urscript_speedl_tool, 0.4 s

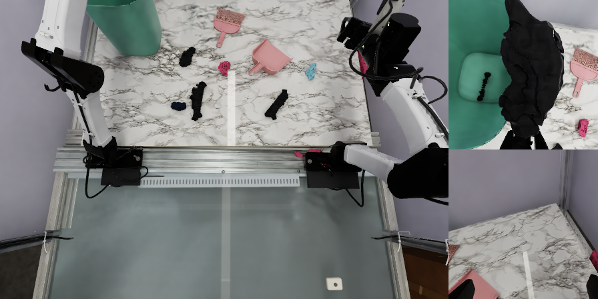R 410 560 519, 4 36 93, 97 22 -12, 94. L -244 507 601, 3 84 54, 99 -10 10, 15. Camera 812, 1 97 23, 100 -1 0

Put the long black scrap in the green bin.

speedl(in_tool([0.000, 0.000, 0.000, 0.00, 0.00, 0.00]), a=5) # right
rq_move(0) # right
speedl(in_tool([0.047, -0.101, 0.031, -0.01, 0.00, 0.09]), a=5) # left
rq_move(223) # left
